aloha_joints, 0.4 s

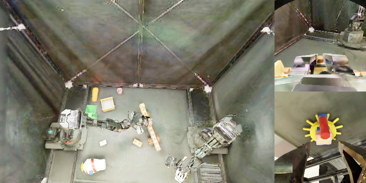R joints 42 -3 42 17 56 63, -218 -315 50, -12 -24 -96, 86 -51 1, 49. L joints 4 17 29 -31 -35 22, 106 -78 149, 36 -90 -26, -93 -37 0, 12. Camera -219 11 1244, 44 0 -90, 3 -100 2
[0.065, 0.290, 0.510, -0.549, -0.610, 0.379, 0.23, 0.735, -0.049, 0.740, 0.299, 0.971, 1.099, 0.93]

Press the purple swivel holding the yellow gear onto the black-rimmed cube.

[0.065, 0.290, 0.510, -0.549, -0.610, 0.379, 0.00, 0.743, -0.015, 0.767, 0.312, 0.914, 1.078, 0.95]
